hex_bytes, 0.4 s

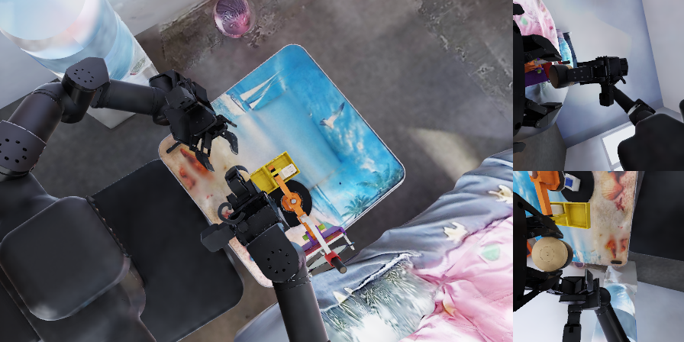R -45 1191 122, -22 80 55, -57 -57 60, 52. L -86 1203 171, 40 -28 -87, -82 32 -48, 71. Camera 1497, 0 99 12, 100 0 0

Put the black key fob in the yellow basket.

7D87608B094584884EE307D58427AC70C6EB877532
